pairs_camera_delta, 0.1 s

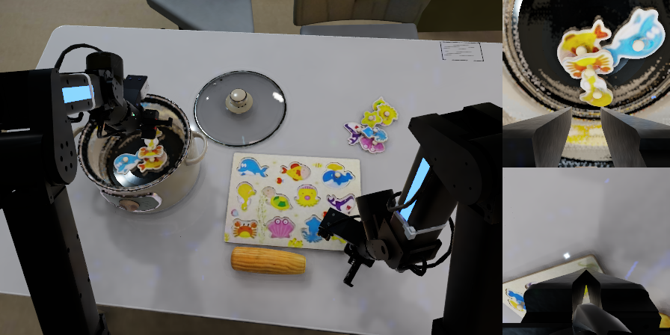R 220 159 836, -5 18 98, -53 83 -17, 0. L -232 -78 875, 13 17 98, -99 -9 15, 28. Camera 850, -6 -46 -89

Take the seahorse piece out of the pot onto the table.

R: position x=+4 y=+13 z=-2 rotation rx=-2.9 ry=+0.9 rz=-0.4 | L: position x=-7 y=-7 z=+34 rotation rx=+6.0 ry=-3.1 rz=-11.1 grip=+1
